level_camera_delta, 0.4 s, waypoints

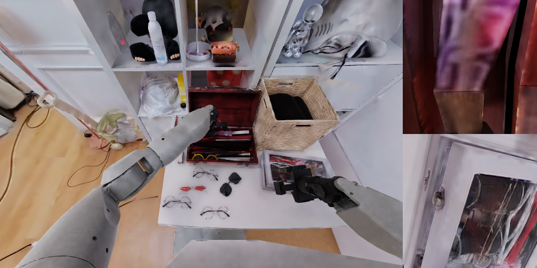R 362 627 166, 2 94 34, -14 -33 93, 80. L 37 761 478, -1 99 10, 6 10 -99, 12. Base. Head 0 58. Camera 804, 0 85 53, 100 0 0

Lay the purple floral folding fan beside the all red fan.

R500500500500500500499 L505483488497502499490 B500500500 E500500
